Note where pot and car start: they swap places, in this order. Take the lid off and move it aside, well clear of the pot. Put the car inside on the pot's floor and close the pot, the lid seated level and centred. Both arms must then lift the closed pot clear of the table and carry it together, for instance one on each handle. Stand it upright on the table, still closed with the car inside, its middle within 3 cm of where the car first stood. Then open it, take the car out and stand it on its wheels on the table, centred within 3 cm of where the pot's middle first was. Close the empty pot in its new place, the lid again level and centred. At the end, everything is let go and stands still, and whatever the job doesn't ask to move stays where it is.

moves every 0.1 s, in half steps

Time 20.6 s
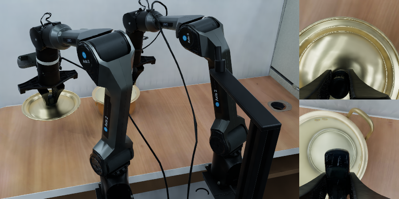C532 R480645510486598516593507535029 L425639468485597521582500557022

R457508507 L502506500
R470508507 L502506500
R476508505 L502506500
R478508505
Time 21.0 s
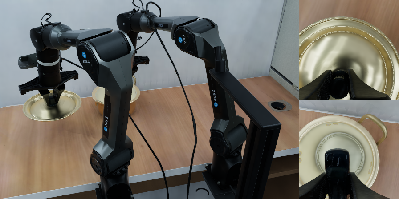C532 R475645510485597517593508536029 L425640468487597521582499557022

R479508503
R479508503
R479508503
R481508504
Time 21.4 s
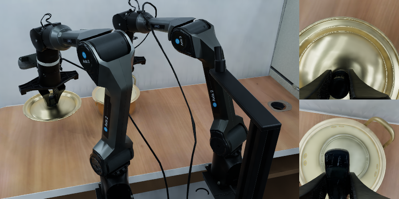C532 R472645510485597517593508536029 L425640468486597521582499557022

R487508503
R493508503
R495508505
R497508505
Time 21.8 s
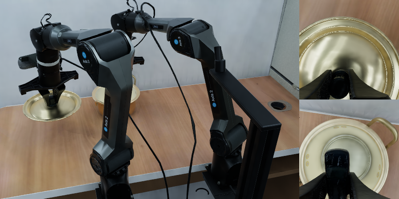C532 R471645510485598517593508536029 L425640468486597521582499557022

R497508505
R497508503
R497508503
R497508503
R497508503
R497508503
R497508503
R497504503
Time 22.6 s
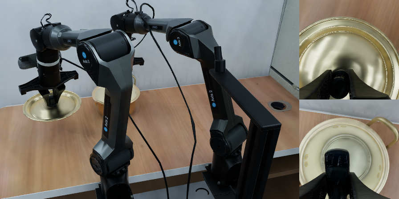C532 R471646510486598516593507536029 L425640468486597521582499557022

R497502503
R497500503
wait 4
R497522503498500498490
R495544505495500493490
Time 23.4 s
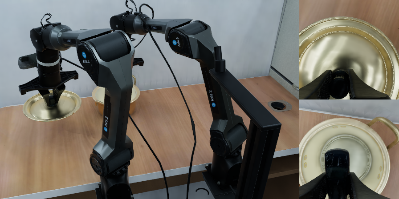C532 R471647510487598515593507536028 L425640468486597521582499557022

R492566506490500490490
R490578508488500489490
R492576506488500489490
R495566503490498491490
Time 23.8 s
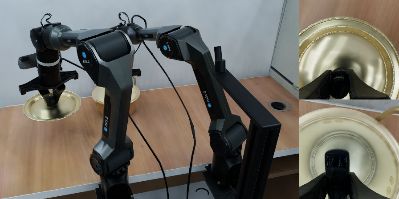C532 R470660511494599509594502535028 L425640468486597521582499557022

R496552501492498492490
R498540502493500494490
R498532502495500497490
R500526498495500497490
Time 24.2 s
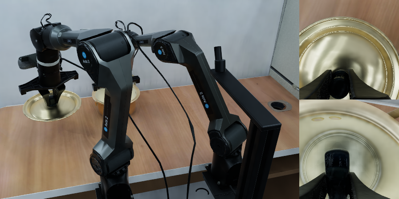C532 R469667511498600506594500535028 L425640468486597521582499557022

R500522498
R498516498497500497490
R498514500
R498514500497500497490
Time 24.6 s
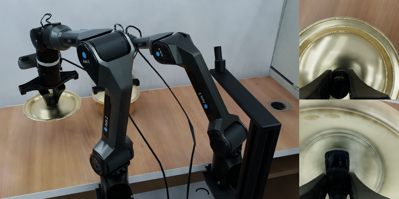C532 R469670511499600504594500535028 L425640468486597521582499557022

R500516498
R501514496
R500508498496498499522
R501504496496498499522
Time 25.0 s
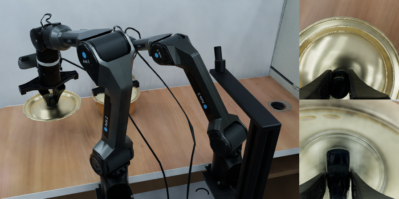C532 R469672512500600504594499535041 L425640468486597521582499557022

R501502496498500500516
R501502496
R501502494
R503502495
R503502495
R503502495
R503502495
R503502495
R503502495
R503502495
R503502495
R503502495
R503502495
R503502495
R503502495
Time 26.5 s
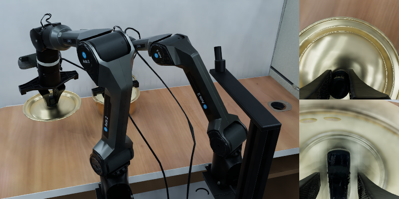C532 R469672512500600504594499535049 L425640468486597521582499557022

R501502494
R501502496
hold
hold
R501476496503500505500
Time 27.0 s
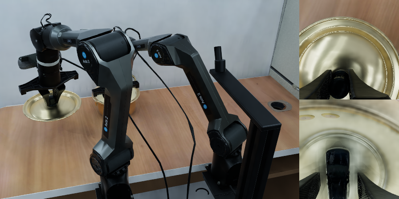C532 R469672511500600503594499535049 L425640468486597521582499557022

R501452496508500510500
R501428496510500510500
R496412501511500513500
R496408501516490510500 L517500516500508500490
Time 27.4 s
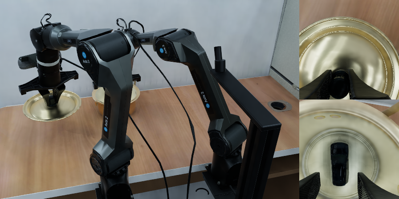C532 R470663511495600508594502535049 L425640469486597521582499557022

R500408500521480509500 L535500535500514500490
R513412505523472505496 L552500551500520500490
R524416510524468501500 L558500560500522500490
R542436524524466501495 L558498562500522502490
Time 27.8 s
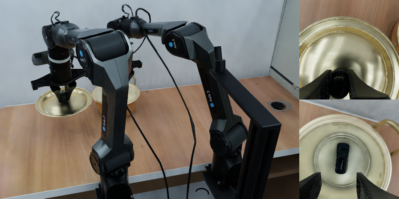C532 R471650511490598516588501548046 L434641476490597522588498547022

R556452535526466502500 L555494564502524502490
R567472548528466504495 L555494566501524504490
R571482555529466507500 L557494566502524502490
R569486559531466509500 L557494566502522502490
